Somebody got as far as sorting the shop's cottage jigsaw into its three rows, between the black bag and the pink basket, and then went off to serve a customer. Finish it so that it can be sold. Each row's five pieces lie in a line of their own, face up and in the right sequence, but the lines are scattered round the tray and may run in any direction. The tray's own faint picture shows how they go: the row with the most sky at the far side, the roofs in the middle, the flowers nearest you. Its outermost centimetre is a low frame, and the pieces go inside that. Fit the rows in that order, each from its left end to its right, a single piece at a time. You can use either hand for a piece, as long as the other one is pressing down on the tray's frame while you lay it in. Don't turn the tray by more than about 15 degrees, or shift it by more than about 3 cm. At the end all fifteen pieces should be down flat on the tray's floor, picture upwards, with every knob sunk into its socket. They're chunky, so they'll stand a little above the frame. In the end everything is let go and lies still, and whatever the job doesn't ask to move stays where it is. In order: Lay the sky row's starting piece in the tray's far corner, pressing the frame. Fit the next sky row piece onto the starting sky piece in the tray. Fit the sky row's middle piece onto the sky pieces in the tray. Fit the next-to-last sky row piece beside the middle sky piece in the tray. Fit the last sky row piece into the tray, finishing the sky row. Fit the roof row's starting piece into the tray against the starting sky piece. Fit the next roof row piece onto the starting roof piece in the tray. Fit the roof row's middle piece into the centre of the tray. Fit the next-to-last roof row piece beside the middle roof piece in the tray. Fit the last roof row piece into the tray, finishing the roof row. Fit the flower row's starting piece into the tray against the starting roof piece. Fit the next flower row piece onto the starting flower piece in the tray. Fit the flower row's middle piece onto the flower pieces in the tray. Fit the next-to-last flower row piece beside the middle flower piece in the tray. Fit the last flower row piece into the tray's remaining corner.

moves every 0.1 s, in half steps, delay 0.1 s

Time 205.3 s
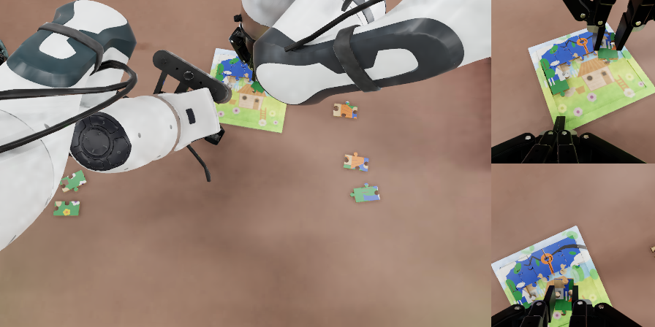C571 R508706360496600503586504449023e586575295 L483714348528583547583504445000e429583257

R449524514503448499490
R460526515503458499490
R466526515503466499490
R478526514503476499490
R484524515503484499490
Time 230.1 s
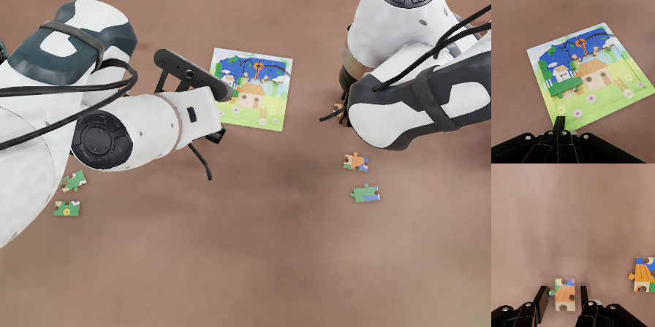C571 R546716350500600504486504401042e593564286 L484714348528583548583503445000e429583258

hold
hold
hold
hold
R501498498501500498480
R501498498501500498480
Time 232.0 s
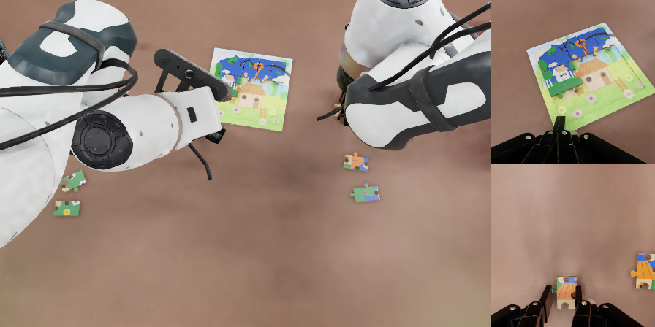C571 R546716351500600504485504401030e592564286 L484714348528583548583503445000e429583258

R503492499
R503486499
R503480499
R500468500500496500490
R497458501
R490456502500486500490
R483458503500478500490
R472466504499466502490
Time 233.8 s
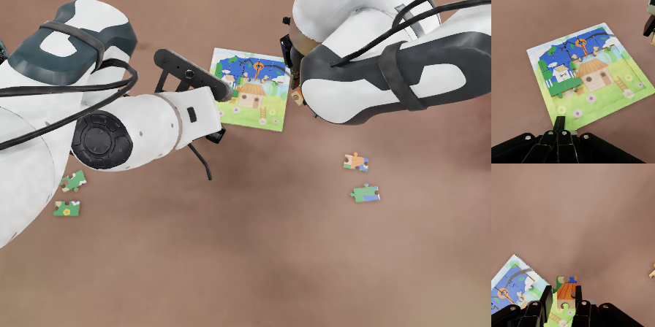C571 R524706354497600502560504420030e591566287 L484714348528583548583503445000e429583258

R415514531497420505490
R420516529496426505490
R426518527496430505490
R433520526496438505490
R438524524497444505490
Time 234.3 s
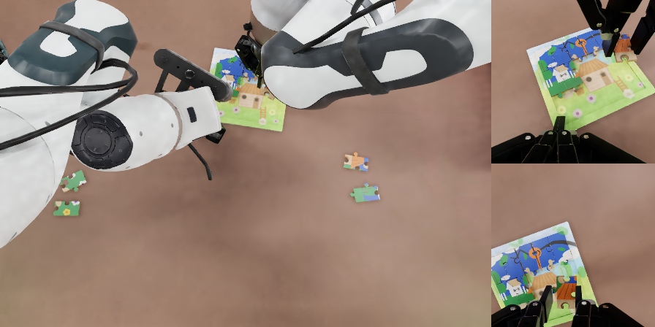C571 R511707357496600500590503456030e587573294 L484714348528583548583503445000e429583258

R448526522497454505490
R456526519497462505490
R466524515496472505490
R474520512496478505490
R482514511496486505490
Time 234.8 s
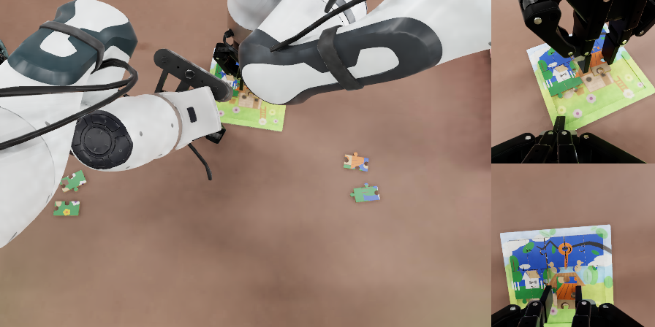C571 R504711359496600499598503479030e584580299 L484714348528583548583503445000e429583258

R487508509497490505490
R490504508497492505490
R490500507497492505490
R490500507497494505490
R491500505497494505490
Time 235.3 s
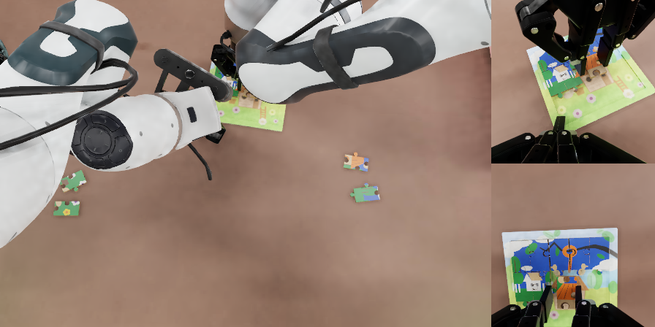C571 R503713360496600498598503481030e584581300 L484714348528583548583503445000e429583258

R491500505497494505490
R489500504497494505490
R489500504497494505490
R491500505497494505490
R491500505497494505490
R491500505497494505490
R491500505497494505490
R491504505497494505490
R490506507498494504490
R491510505
R491510505
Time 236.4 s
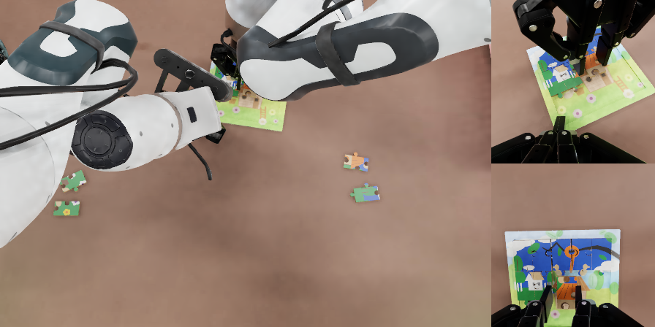C571 R503712360495600498598504483030e584581300 L484714348528583548583503445000e429583258

R490510502
R490508502
R492506503
R492506503
R492504503
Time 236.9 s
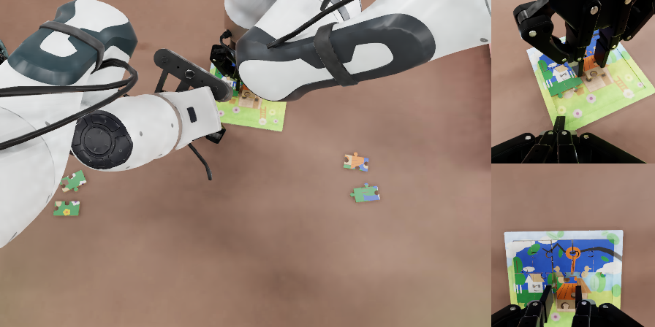C571 R502714361495600497599504484030e584582301 L484714348528583548583503445000e429583258

R493504501
R493504501
R493504501
R493504501
R493504501
R495504502
R495502502
R497502503
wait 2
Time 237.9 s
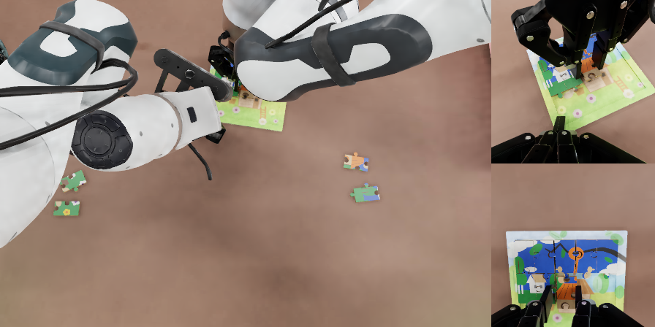C571 R502714361495600497599505485030e584583302 L484714348528583548583503445000e429583258

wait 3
R499500502
hold
R499502502
hold
R497504501
R497504501
R497504503
R495502502
R495502502
R496502500
hold
hold
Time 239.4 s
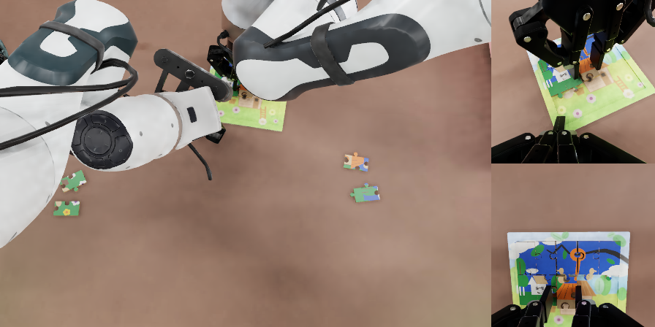C571 R501715361494600497599505485030e583584302 L484714348528583548583503445000e429583258

hold
hold
hold
hold
hold
hold
hold
hold
hold
hold
hold
hold
hold
R500500500500502500490
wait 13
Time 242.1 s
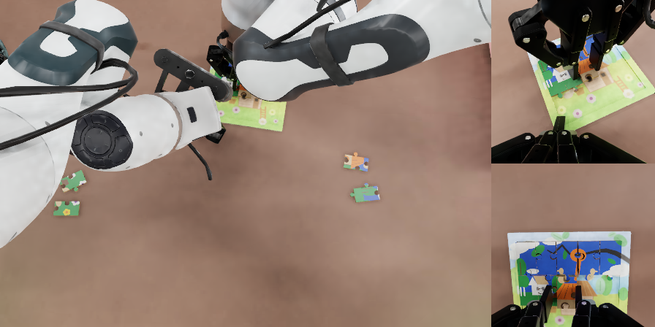C571 R501715361494600497599505484030e583584302 L484714348528583548583503445000e429583258

hold
hold
hold
hold
R502500501
hold
R503500499
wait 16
R501498498498500499514
R500496500498500499508
R500496500500500500508
hold
hold
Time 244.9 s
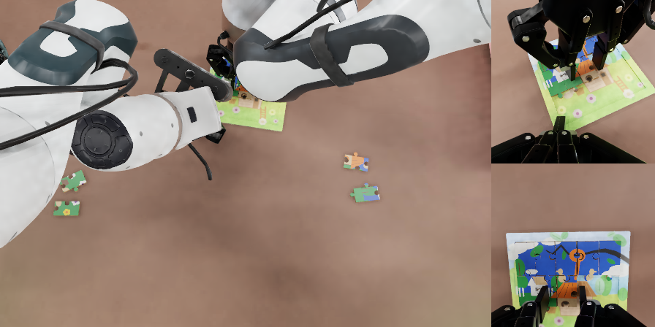C571 R501715361494600497599505484039e583584302 L484714348528583548583503445000e429583258

hold
hold
hold
hold
hold
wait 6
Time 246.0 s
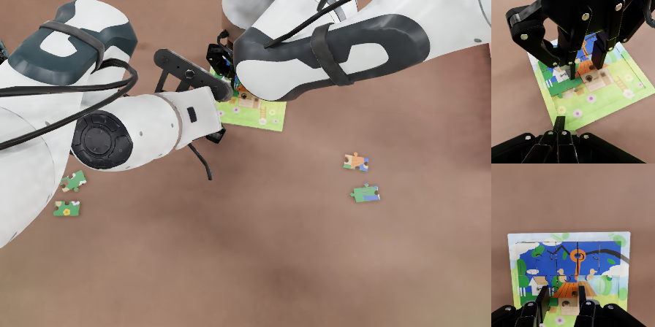C571 R501715361494600497598505484038e583584302 L484714348528583548583503445000e429583258

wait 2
R501494498
R501488498
R501478498
R502470496
R504466495
R505468494
R509472489
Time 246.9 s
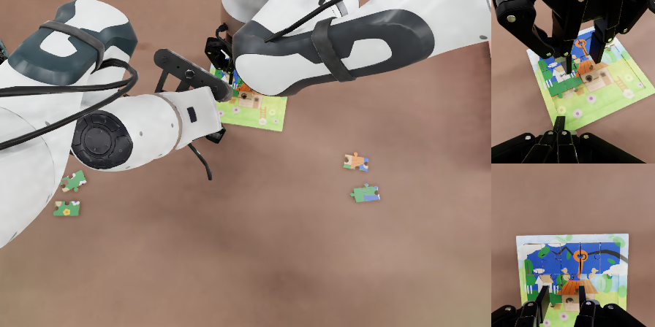C571 R500711362493600498598506483038e584582301 L484714348528583548583503445000e429583258

R510476487496502498500
R520482481496510498500
R526484477496516498500
R540488470497528497500
R551490466497538497500
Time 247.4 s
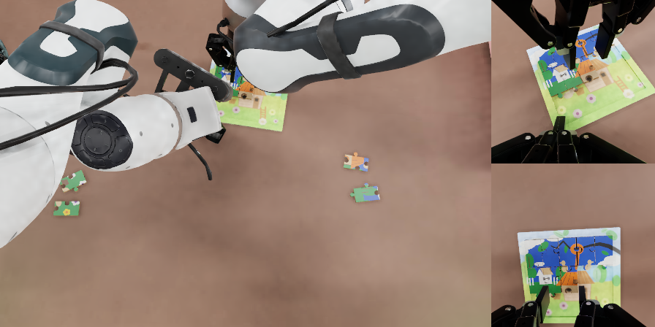C571 R501707360494600498597506478038e585579298 L484714348528583548583503445000e429583258

R560494460499550497500
R567494456501556498500
R577496447503564497500
R582496441503570497500
R587496435503576497500
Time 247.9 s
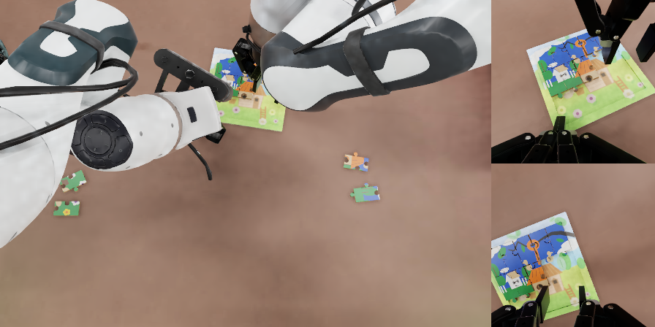C571 R512707353495600498585503447038e589571293 L484714348528583548583503445000e429583258

R590496429503580497500
R593496428503582497500
R591496427503582497500
R587498430503580499500
R584500433503578499500
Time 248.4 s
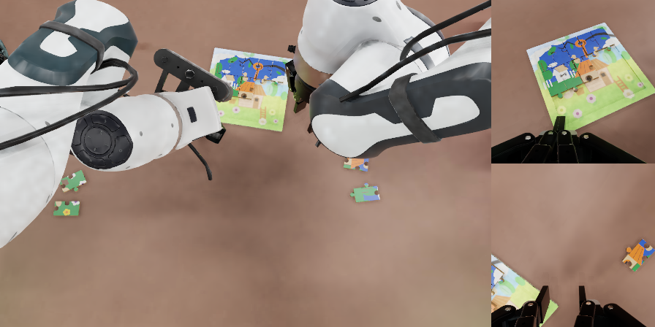C571 R529708341497600501547502412038e593562282 L484714348528583548583503445000e429583258

R577502438504572500500
R570504444504568500500
R560506451504560500500
R551506457503552499500
R539508467503540499500
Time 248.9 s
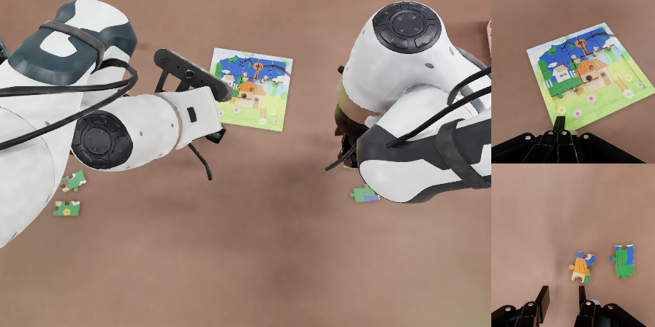C571 R543710330500600502503502400038e597557275 L484714348528583548583503445000e429583258

R531510475503532499500
R518510484504522502500
R510510492504516502500
R502504496504508502500
hold
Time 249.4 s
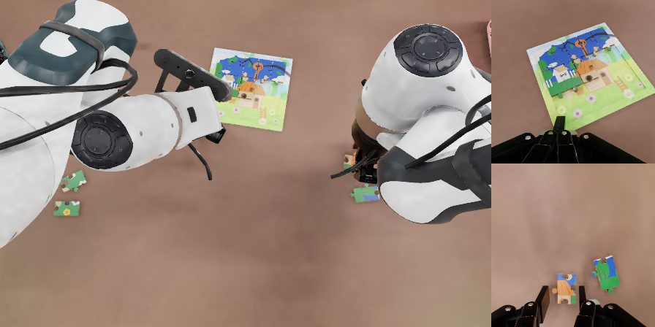C571 R549713325501600502484502401038e598556273 L484714348528583548583503445000e429583258

R495498502
R495496502
R495496502
R493496501
R493496501
R493496501
R495496502
R495496502
R495498502
R497498503
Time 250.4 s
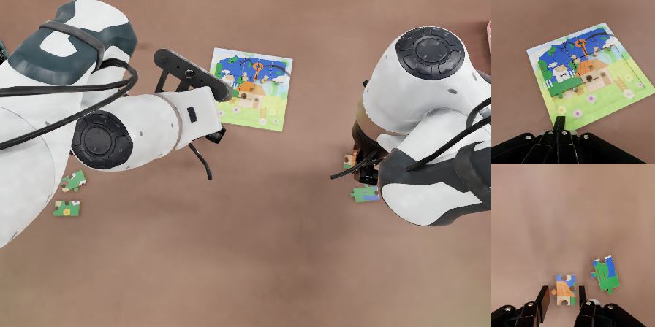C571 R549713325500600503483503401038e598556273 L484714348528583548583503445000e429583258

R497498503
R497498503
R497498501
R497498501
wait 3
R501504503 L498502499
R502510501501502498500 L500502500
R504512502
R501514503
R501518503
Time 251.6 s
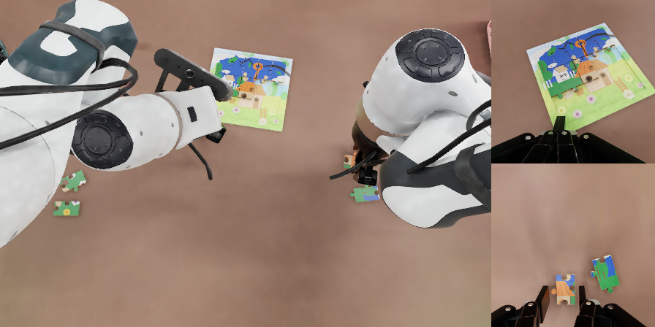C571 R549713325500600503482503402038e598556273 L484714349528583548583503445000e429583258

R498518504
R498520504
R498520504
R498520504
R497518505
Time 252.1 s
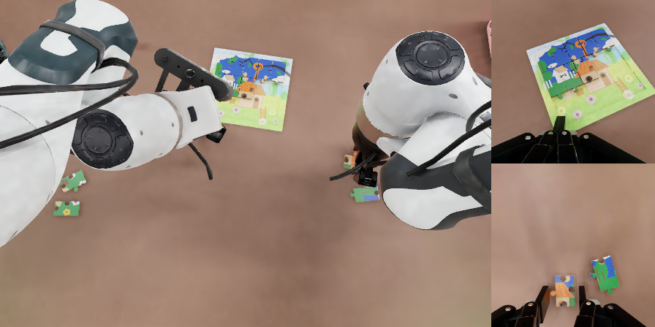C571 R549714325500600504482504402038e597556273 L484714349528583548583503445000e429583258

R497516505
R497514505
R497514505
R497514505
R497514505
R497514505
R497512505
R497510505
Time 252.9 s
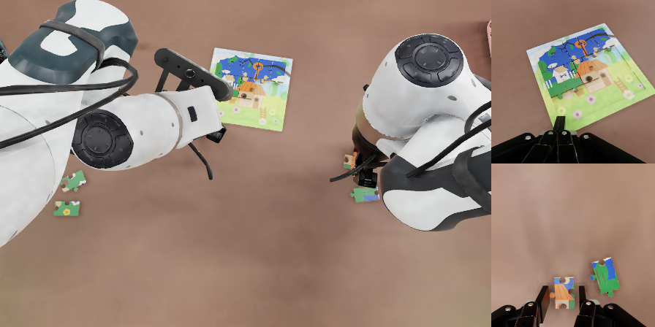C571 R550715325501600504482504402038e597557274 L484714349528583548583503445000e429583258

R495506506
R494502508
R494500508
R494500508
R494500508
R494500508e491502496
R495500506e491502496
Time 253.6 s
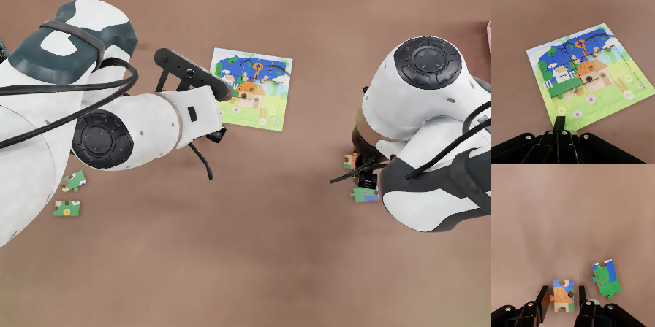C571 R550716325501600504482504402038e596557274 L484714349528583548583503445000e429583258

R494500504
R494500499
R496500498
hold
hold
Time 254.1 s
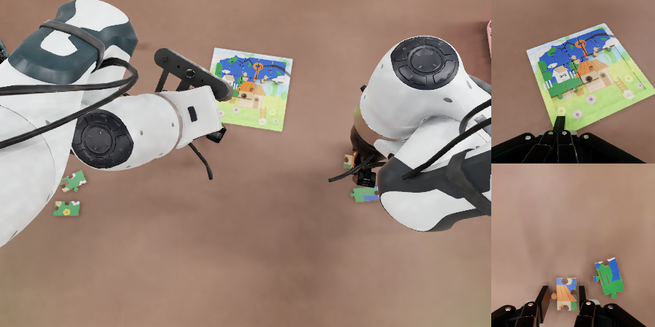C571 R549716326501600505482505402038e595558274 L484714349528583548583503445000e429583258

hold
R496502498 L498500499
R496502498
hold
hold
hold
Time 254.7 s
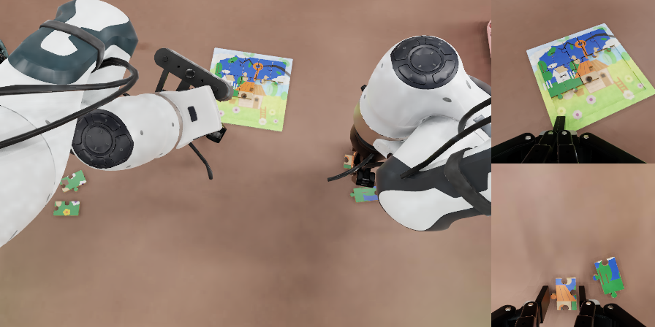C571 R549716326501600504481504402038e595558274 L484714349528583548583503445000e429583258

hold
hold
hold
hold
hold
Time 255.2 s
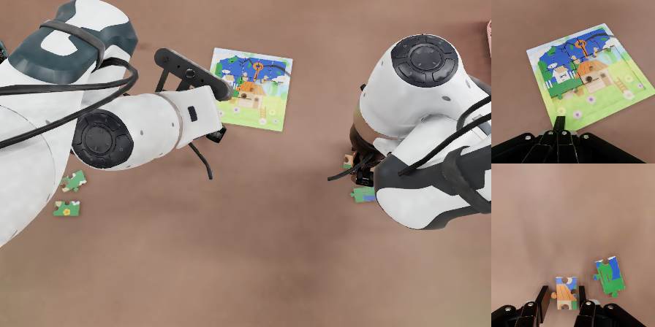C571 R549716326501600504482504402038e595558274 L484714349528583548583503445000e429583258

R501500498500500500484
R501500498500500500484
R501500498500500500485
R501500498500500500492
R501500498500500500492
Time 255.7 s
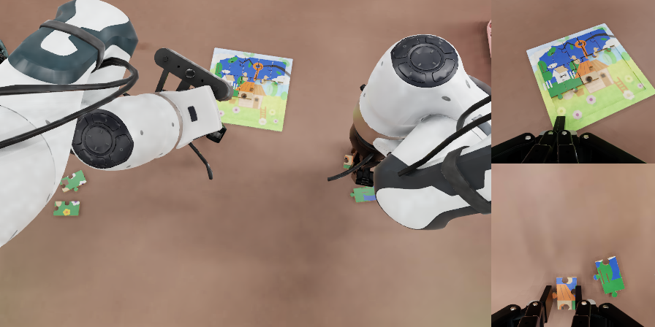C571 R549716326501600504482504402030e595558274 L484714349528583548583503445000e429583258

R501500498500500500492
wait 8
R501496498
R501492498
R501486498
R501480498
R500470500500498500490
R497458503500494500490
R490452508500488500490
R483450514500480500490
R474456523499470502490
R467464529499464502490
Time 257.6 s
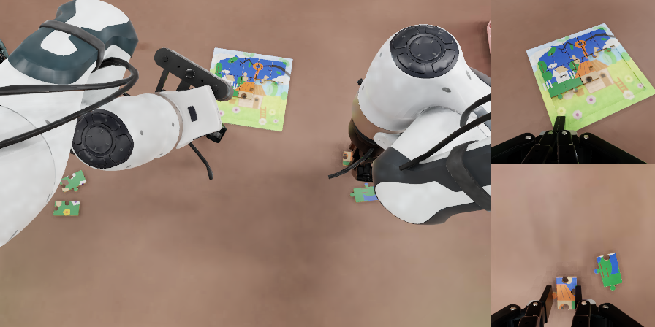C571 R547712327501600504489504401030e597556272 L484714349528583548583503445000e429583258

R460472539499454502490
R454478547499448502490
R445484558499438502490
R438492564499434502490
R431500569497428501490
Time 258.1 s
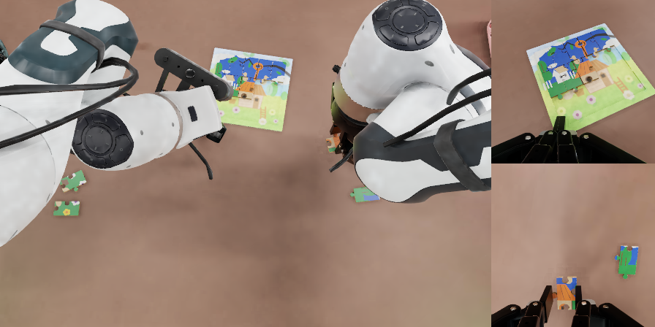C571 R539707333498600504523504403030e597557273 L484714349528583548583503445000e429583258

R426504574497424501490
R421508576497422501490
R420508578497420501490
R423510577497422501490
R425510576499424502490
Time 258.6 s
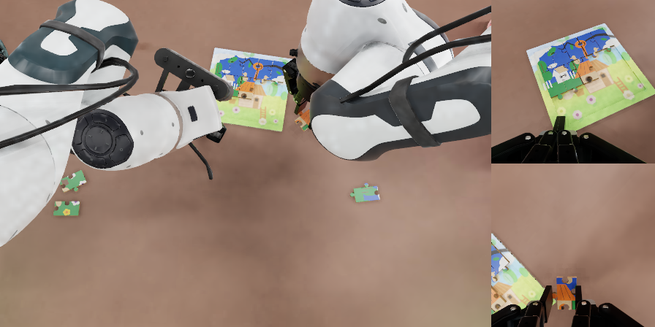C571 R526706343495600502568504427030e592563282 L484714349528583548583503445000e429583258

R432512572500430500490
R439514571500432500490
R447516563500440500490
R452518562500448500490e477552549
R462520553501458498490e481548542
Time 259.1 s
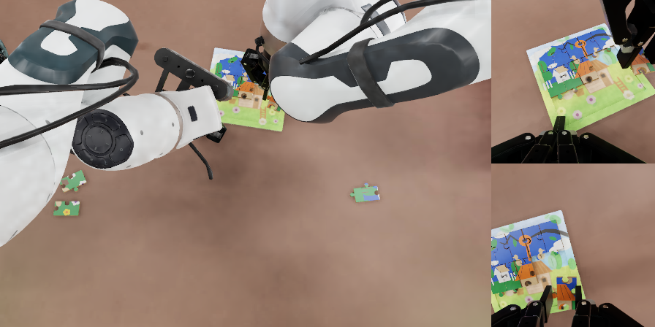C571 R513708353494600498593505464030e587571291 L484714349528583548583503445000e429583258

R470522546503466499490
R479520536503476499490
R487518529503484499490
R494512523501490498490
R499504522501494498490
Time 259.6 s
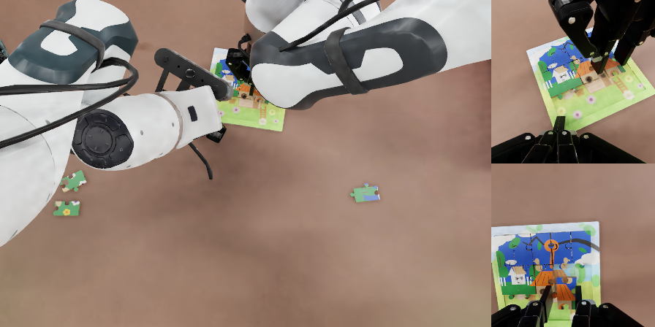C571 R508712357493600497598506481030e584576296 L484714349528583548583503445000e429583258

R502498521
R502496519
R503496517
R505496518
R504498515
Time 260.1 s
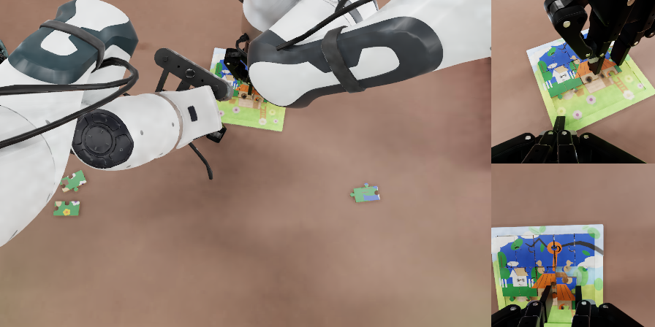C571 R508712358494600497598506483030e584577296 L484714349528583548583503445000e429583258

R504500511
R501502507
R500502504
hold
R500500504
R500500504
hold
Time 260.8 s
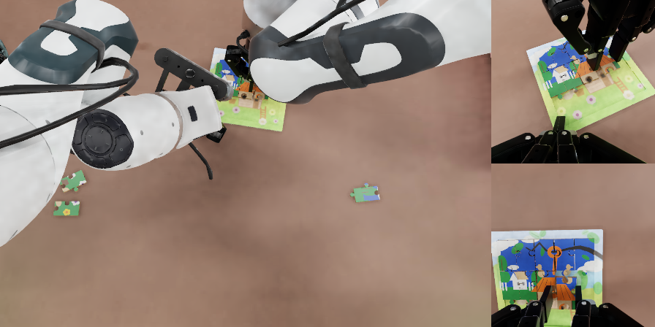C571 R508712359494600497598506483030e585578297 L484714349528583548583503445000e429583258

hold
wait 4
R500502500 L498500499
R500504500 L500500500
R497506501
R497508501
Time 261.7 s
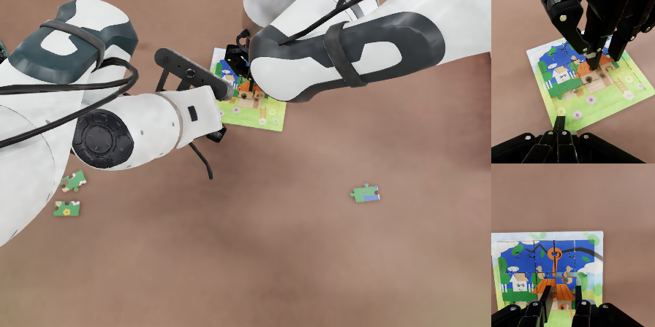C571 R508713360494600497598505483030e585578298 L484714349528583548584503445000e429583258

R497506501
R497506501
R497504503
R497502503
hold
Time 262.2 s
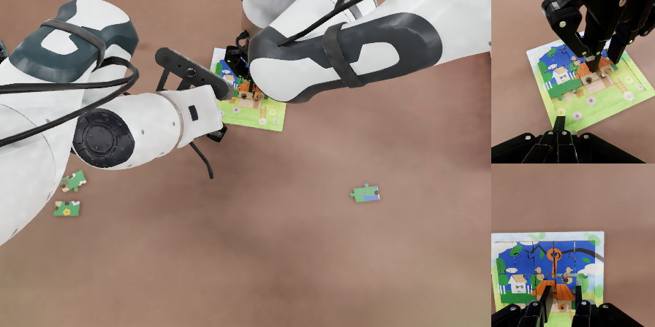C571 R508714360494600497598505483030e584579298 L484714349528583548584503445000e429583259

hold
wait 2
R498502499
R498504499
R498504499
R497504501
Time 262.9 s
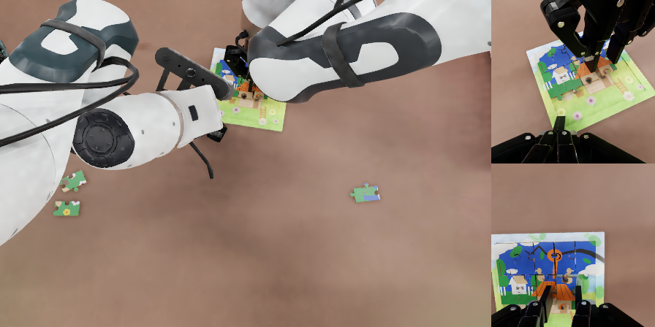C571 R508714360494600497598505483030e584579298 L484714349528583548584503445000e429583259

R497504501
R497504503
R495504502
R495504502
R496504500
R496504500
R496504500
R496504500
R496504500
R496504500
R496502500
hold
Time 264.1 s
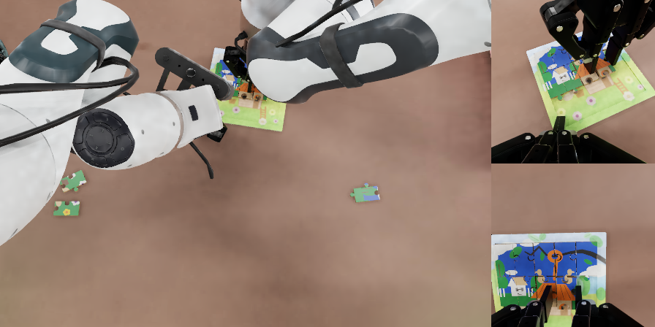C571 R507715360494600497598505483030e584580299 L484714349528583548584503445000e429583259

hold
hold
hold
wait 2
R504500502
hold
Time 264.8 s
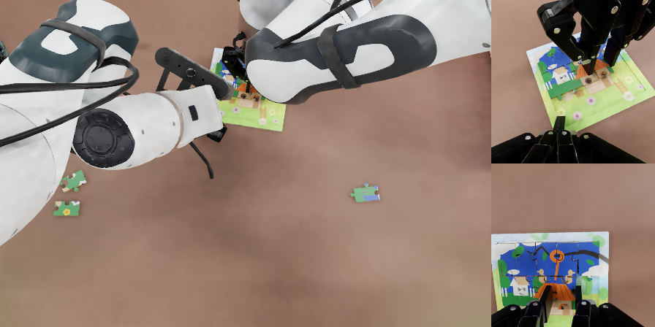C571 R507715360494600497598505483030e584580299 L484714349528583548584503445000e429583259

hold
R503500497501498498490
R503500497
R503500497
R503500497
R503500497
R503500497
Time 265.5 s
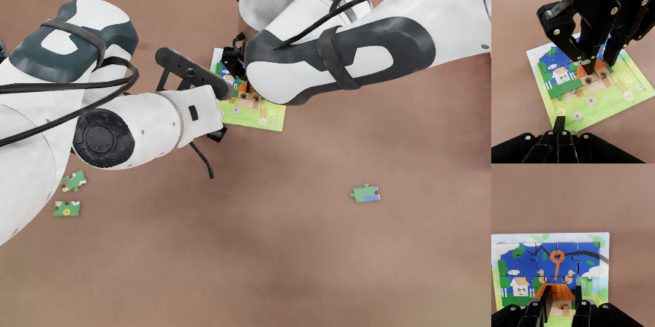C571 R507715360495600497599505484030e583580299 L484714349528583548584503445000e429583259

R503500497
R503498497
R503498497
R503498497
R503498497
R503498497
R503498497
R503498497
R503500497
R503498497
R503498499 Le501500498
Le501500498
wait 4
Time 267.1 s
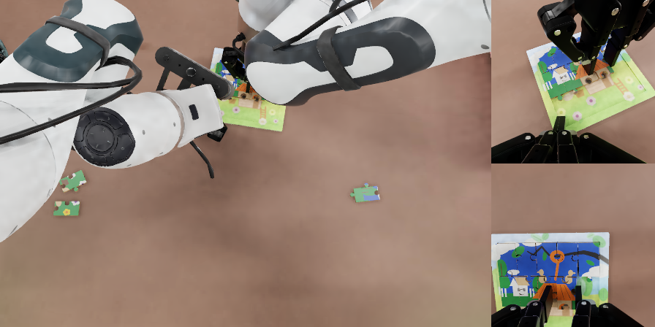C571 R507715360495600497599505484030e583580298 L484714349528584547584503446000e428583259

hold
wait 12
R500500500500500500514 L498500499500500500500e503504495
R500498500500500500508 L500500500e501502498
R498498499500500500508
hold
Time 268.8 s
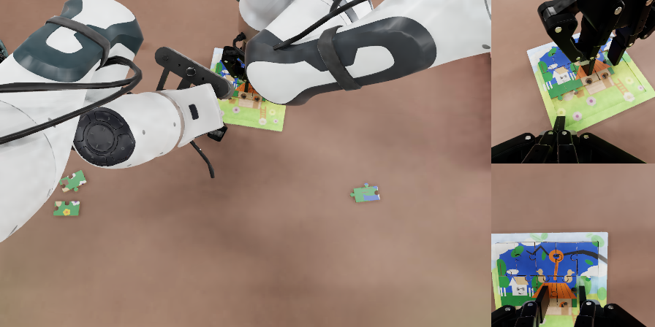C571 R507715360495600497599505484039e583580298 L484714349528584547584503446000e428583259

hold
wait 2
R498492499
R498486499
R498476499
R498470499
